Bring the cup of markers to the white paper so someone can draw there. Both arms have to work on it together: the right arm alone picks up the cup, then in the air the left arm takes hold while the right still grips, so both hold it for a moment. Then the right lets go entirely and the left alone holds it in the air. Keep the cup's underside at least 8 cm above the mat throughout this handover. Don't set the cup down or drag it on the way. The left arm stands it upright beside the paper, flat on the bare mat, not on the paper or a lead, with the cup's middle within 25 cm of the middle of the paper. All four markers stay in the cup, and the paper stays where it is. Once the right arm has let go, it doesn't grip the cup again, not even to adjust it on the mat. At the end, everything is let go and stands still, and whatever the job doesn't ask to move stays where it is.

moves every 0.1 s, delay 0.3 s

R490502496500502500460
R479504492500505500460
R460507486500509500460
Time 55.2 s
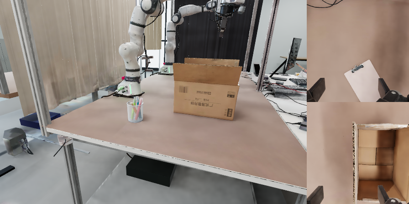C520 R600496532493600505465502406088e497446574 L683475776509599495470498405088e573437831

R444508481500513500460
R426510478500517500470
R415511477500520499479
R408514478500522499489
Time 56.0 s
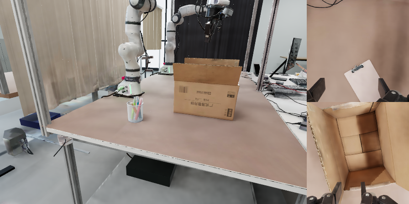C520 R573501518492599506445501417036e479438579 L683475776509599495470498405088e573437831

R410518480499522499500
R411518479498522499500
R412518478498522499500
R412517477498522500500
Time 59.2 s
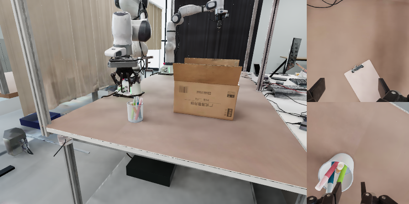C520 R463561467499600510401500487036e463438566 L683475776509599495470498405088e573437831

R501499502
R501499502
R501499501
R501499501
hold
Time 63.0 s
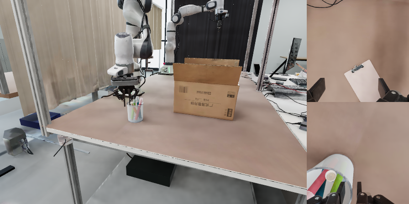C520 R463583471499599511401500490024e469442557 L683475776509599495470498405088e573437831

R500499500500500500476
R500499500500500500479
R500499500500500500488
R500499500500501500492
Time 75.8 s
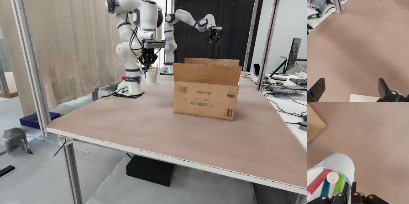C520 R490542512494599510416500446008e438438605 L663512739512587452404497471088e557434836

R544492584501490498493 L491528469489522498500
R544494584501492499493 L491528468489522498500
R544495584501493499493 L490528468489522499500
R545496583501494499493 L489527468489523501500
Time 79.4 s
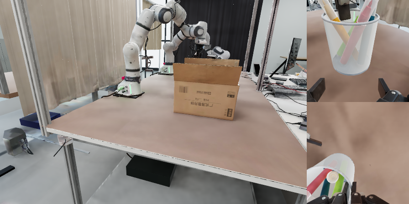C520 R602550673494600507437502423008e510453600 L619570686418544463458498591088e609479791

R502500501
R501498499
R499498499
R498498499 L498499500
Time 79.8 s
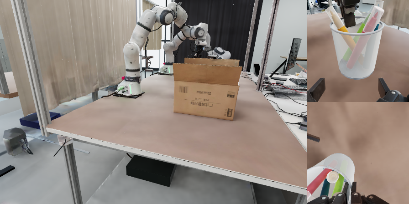C520 R602552675492599507436500423008e512455601 L620569686417542463458499591088e610481792

R498499499
R498499499
R498499499
R498499499
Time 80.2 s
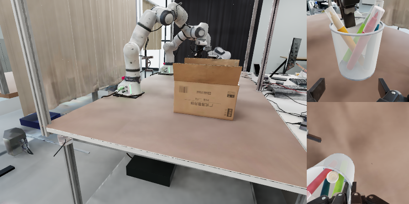C520 R602552675492599507436500423008e513455601 L620569686417542463459499591088e611482792

R498499499
R498499498
R498499498
R498499498
R498500498
R498500499
R498501499
R499501499
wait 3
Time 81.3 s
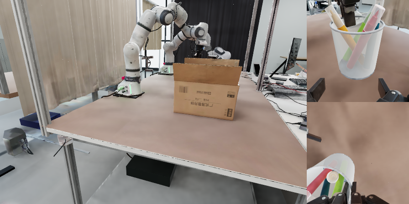C520 R602552675492599507436500423008e512455601 L620569686417542463459499591088e611482792

L487496499499501500500
L478493497497503501500
L477492496497503501500
L477494494497503501500
L479496493497503500500
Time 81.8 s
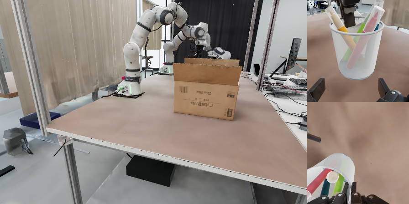C520 R602552675492599507436500423008e512455601 L619569686417542463459499591088e610481791

L486499494497502500500
L487500494497502500500
L489500494497502500500
L492500495497501500500
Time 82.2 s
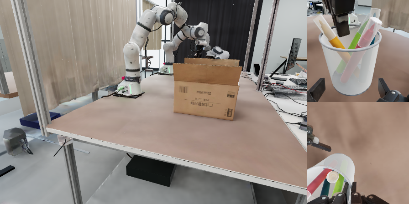C520 R602552675492599506436500423008e512455601 L612567685415541467463499593088e609479791

L492501495497501499500
L492501495497501499500
L493501495497501499500
L492501495497501499500
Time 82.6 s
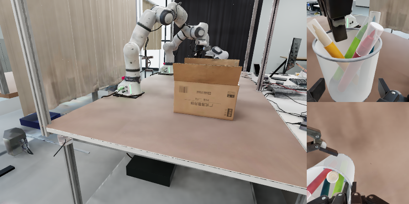C520 R602552674492599506436500423008e512455601 L609567683414540468465499594088e608479790

L490501494497502499500
L490501495497502499500
L491502495497502499500
L494502496497501499500
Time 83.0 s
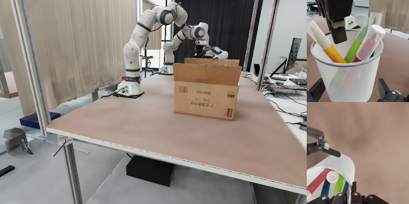C520 R602552675492599506436500423008e512455601 L607567683414540469465499594088e607479789

L497502497
L499502498
L500502498
L500502498
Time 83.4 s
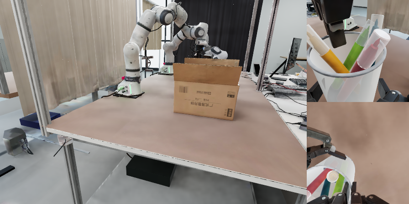C520 R602552675492599507436500423008e512455601 L605567682413540470467499594088e607479789

L500502498
L500502498
hold
hold
L502499500
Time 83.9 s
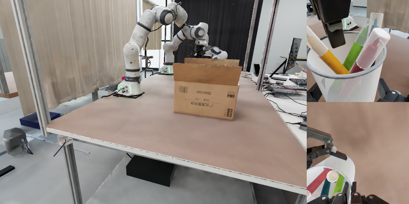C520 R602552675492599507436500423008e512455601 L605567682414540470467501595088e607479789

L502499500
hold
hold
hold
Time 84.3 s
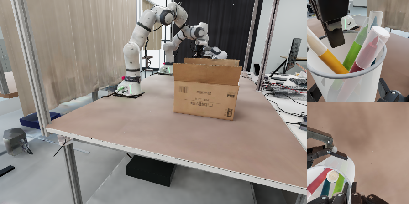C520 R602552675492599507436500423008e512455601 L605567682414540469467502594088e607479789

hold
L500500500500500500460
L500500500500500500460
L500500500501500500460
L499500501501500500460
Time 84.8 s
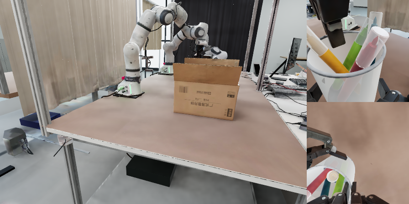C520 R602552675492599507436500423008e512455601 L605567681414540469467502594087e607479789

L499500500501500500460
L499500500501500500460
hold
hold
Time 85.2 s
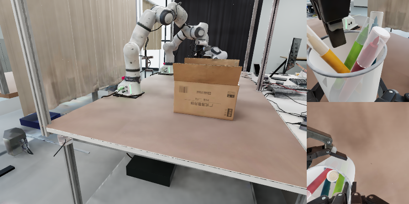C520 R602552675492599507436500423008e512455601 L605567681414540469467502594083e607479789

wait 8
R500500500500500500518
R500500500500500500518
R500500500500500500517
R500500500500500500508
L503499500
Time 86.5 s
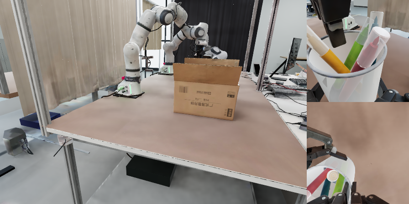C520 R602552675492599507436500423012e512455601 L605567682414540469467501594083e607479789

L504499500
L504499500
L504499500
L503499500
L502499500
hold
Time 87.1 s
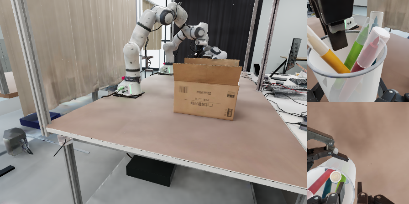C520 R602552675492599507436500423025e512455601 L604567682414541470467500594083e607479789

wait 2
R500491499500500500507
R501482499500500500507
R502467498500500500510
R502455496
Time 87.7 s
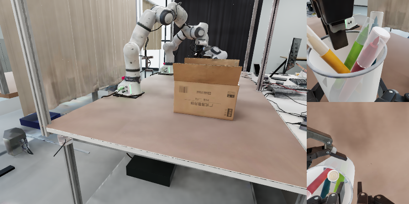C520 R602552675492599507436500423026e512455601 L605567682414541469467500594083e607479789

R498444487 L503500507499499501490
R494438478 L506501515499498500490
R488448463 L511503529499496500490
R482460451 L514503540500494499490
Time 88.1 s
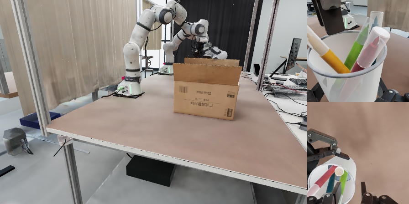C520 R603543674494600506436501423037e510453601 L605567682414541469467501594083e607479789

R479475449 L518503554500492499490
R477487452 L519503563501490498490
R478495463 L520508571501489498490
R480498472 L520513575501488498490
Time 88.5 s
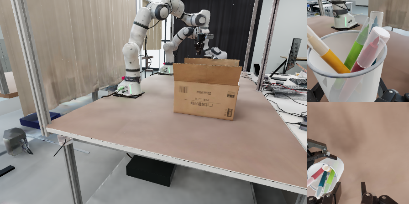C520 R603527664494600507436502423037e503448599 L609569689415541466464502593083e608476793

R484500484 L517526570501489498490
R488501491 L514537563501490498490
R491502495 L508547545500492498490
R493502497 L503551529500494499490
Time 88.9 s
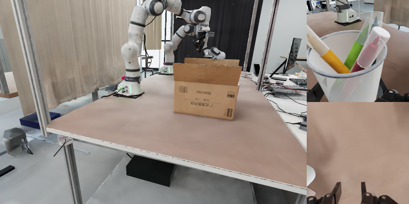C520 R599524653493600507436501423037e496443597 L618573709420543458455502589083e609468803

R494502497 L499548512500497499490
R496501497 L498545502
R498500498 L499536496
L500529493e516523498
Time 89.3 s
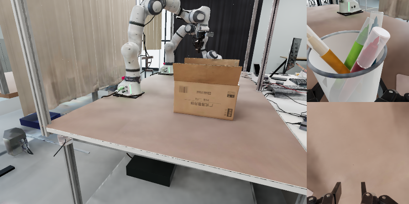C520 R597524652493600506436500423037e494442597 L622586725424545453448502585083e611467808

L502518491e513518500
L503510490
L503505492
L503503494
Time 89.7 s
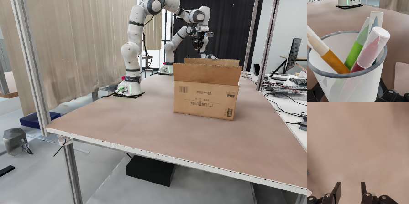C520 R596524651492599507436500423037e493442596 L621596727425546452447502585083e614471807

L503503494
L502503495
L501504496
L501504497
